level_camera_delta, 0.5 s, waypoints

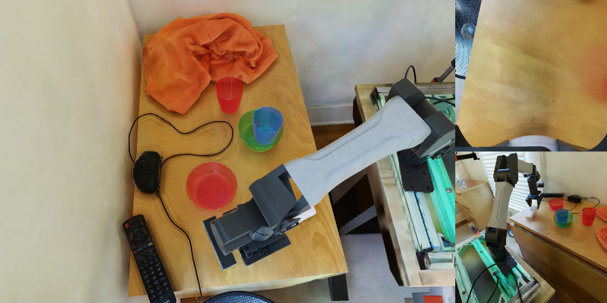R 91 660 147, -9 100 -2, -42 -2 91, 58. Camera 694, 0 89 46, 100 0 0

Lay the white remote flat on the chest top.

R510519498502497494459
